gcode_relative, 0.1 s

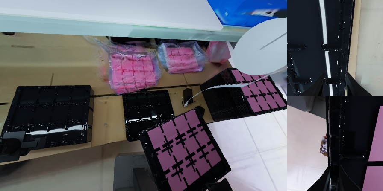R 160 -204 235, 1 1 -100, 94 35 2, 12. L 366 589 141, 1 0 -100, -100 -7 -1, 33. Base. Camera 389 186 739, 36 -19 -91, -4 -98 19

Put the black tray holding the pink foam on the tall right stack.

T1 G91 G1 X-1.3 Y-13.6 Z9.5 A0.0 B0.0 C-0.5 S0.0
T2 G91 G1 X0.0 Y0.0 Z0.0 A0.0 B0.0 C0.0 S33.8
